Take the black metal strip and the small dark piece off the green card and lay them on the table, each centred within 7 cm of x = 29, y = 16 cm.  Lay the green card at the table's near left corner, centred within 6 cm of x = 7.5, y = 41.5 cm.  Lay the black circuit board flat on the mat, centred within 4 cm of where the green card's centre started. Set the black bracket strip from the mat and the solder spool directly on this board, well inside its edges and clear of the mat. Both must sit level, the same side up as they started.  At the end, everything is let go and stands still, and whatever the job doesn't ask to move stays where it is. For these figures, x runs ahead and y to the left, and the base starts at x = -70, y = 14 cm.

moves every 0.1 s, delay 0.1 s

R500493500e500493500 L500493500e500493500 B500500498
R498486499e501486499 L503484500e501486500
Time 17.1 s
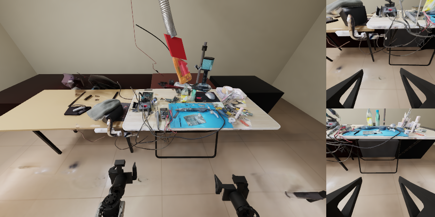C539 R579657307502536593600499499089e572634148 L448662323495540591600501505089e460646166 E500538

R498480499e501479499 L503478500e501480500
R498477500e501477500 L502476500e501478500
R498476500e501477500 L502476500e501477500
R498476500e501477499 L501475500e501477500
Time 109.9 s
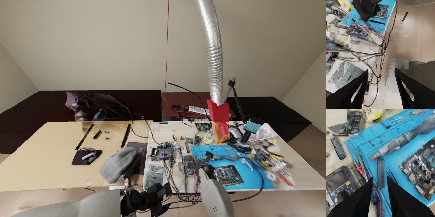C539 R571699338528582550586501450035e566658202 L507678290565572524534500406063e375605242 E500538

hold
R500502500
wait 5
R501505501
R501509502
R501513502
R501514501e494501500
R502513501e492501500
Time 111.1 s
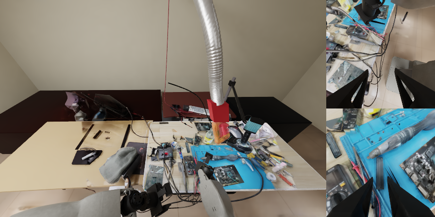C539 R571702337528582549586501450035e566658202 L507678290565572524534500406063e375605242 E500538

R501512500
R497508501
R498504501
R498505500
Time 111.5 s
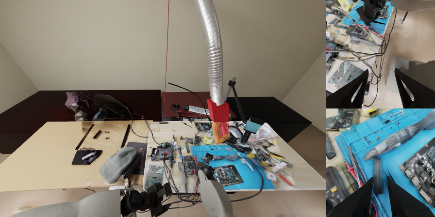C539 R573705338529581550586500450035e565658203 L507678290565572524534500406063e375605242 E500538

R498505499
R498505499
R498505500
R498504500
R499504500
R499504499
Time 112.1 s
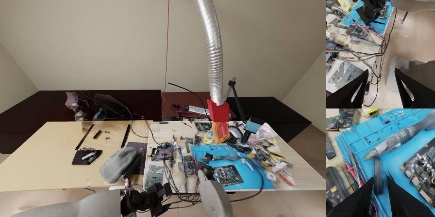C539 R573705338530581550586499450035e565658203 L507678290565572524534500406063e375605242 E500538

R499504499
R499504499
R499504500
R499504500
R499504499
R496505500
R493504502
R493504502
R494504502500499501495
R496505501500498501495
R497504500500499501493
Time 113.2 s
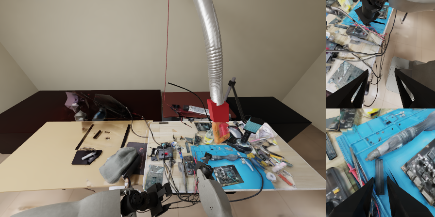C539 R572705339531581550586499449032e564658204 L507678290565572524534500406063e375605242 E500538

R497503500500499501493e495501500
R497503500500499501493
R498503499499500501493
R499503498499500500493
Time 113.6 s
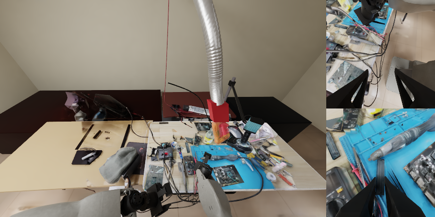C539 R571705340529581551587500451021e563658204 L507678290565572524534500406063e375605242 E500538

R499503499499500500495
R501502499500500500495
R500502499500500500507
R500502499
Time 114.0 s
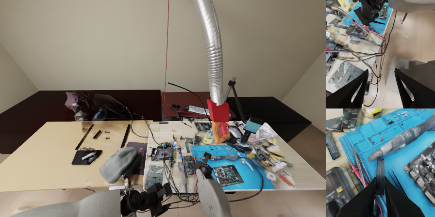C539 R571705340529581551587500450020e563658204 L507678290565572524534500406063e375605242 E500538

R500502499
R500502499
R500502499
R500502499
R500502499
R500502499
R500502500
R501502500
R501502500
R500502500
hold
R502498495500500500504
R504495490
R507490484500499500500
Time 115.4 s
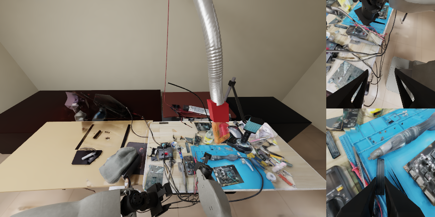C539 R571705339529581551587500451020e563658203 L507678290565572524534500406063e375605242 E500538

R512484483501498499500
R524479483505492498500
R535475484508486497500
R553475484509479495500
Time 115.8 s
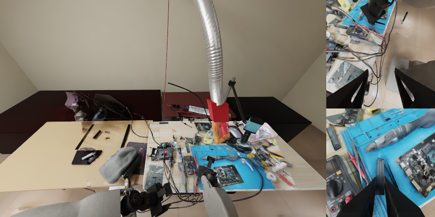C539 R573701331523581554590502457020e569657194 L507678290565572524534500406063e375605242 E500538

R563474483509475494500e616473464
R570476487506471497500e631462473
R580476489504468498500e647447481
R591478493501467498500e654436492
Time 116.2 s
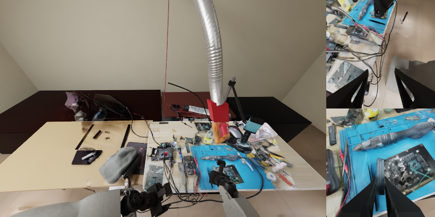C539 R587699326515578560596502474020e592652185 L507678290565572524534500406063e375605242 E500538

R599479495497465498500e661423503
R597482498496466499500e655418511
R596486498494467499500e649413518
R588491500494470499500e633418521
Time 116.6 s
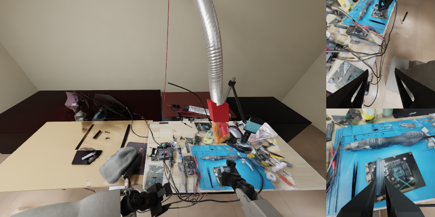C539 R601698325506578562599501489020e614645184 L507678290565572524534500406063e375605242 E500538

R578495502495474498500e616424524
R565500503496478498500e596435524
R553505504497482499500e577447524
R542503505498486498500e558458520
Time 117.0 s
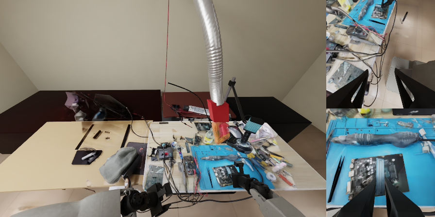C539 R613699324497580560600502504020e633634187 L507678290565572524534500406063e375605242 E500538

R531500506499491498500e540470516
R518497506500495498500e523483511
R505495506
R494495505
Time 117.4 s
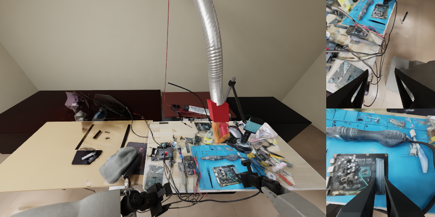C539 R625701325494582557599499512020e646624192 L507678290565572524534500406063e375605242 E500538

R493496505
R495495506
R497496504
R498499502
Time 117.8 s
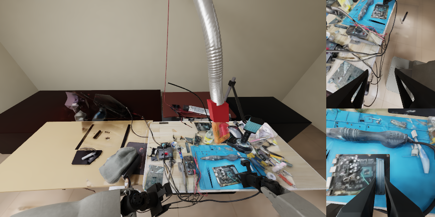C539 R624700325493582557599499513020e646624191 L507678290565572524534500406063e375605242 E500538

hold
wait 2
R500503501
R500507501
R500510500
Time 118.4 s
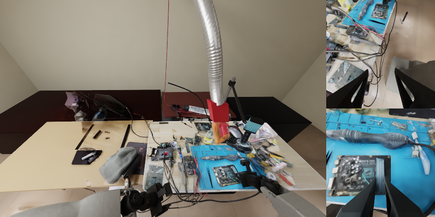C539 R623700326492581558599500513020e646624192 L507678290565572524534500406063e375605242 E500538

R500511500500500501500
R500511500
R500509500
R501506500501500500514e503499502
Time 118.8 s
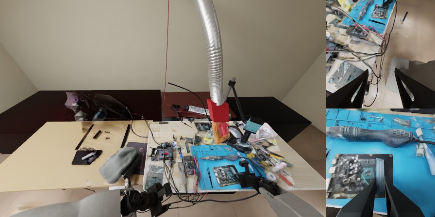C539 R622703326491581558599501513020e645625192 L507678290565572524534500406063e375605242 E500538

R501503500501500500514e503499501
R502503499500500499510
R502503499
R502502499
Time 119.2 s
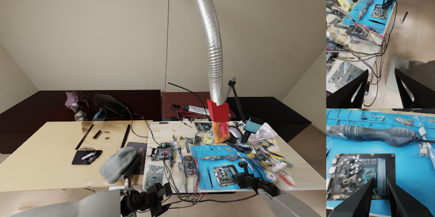C539 R621704326491580559599501514032e645625192 L507678290565572524534500406063e375605242 E500538

R502502499
R501502499
R501502500
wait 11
R500495500
R500488500
R500478500500500500538
R497472500500499501538
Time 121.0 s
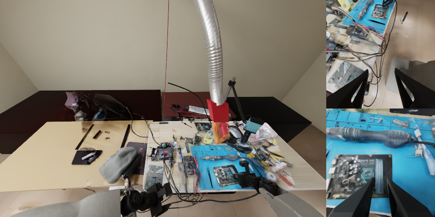C539 R623701326492580559599500513039e646624192 L507678290565572524534500406063e375605242 E500538

R491476502503496501524
R487482504505494501505
R479487507508489502500e514487505
R473489510511485502500e515487508
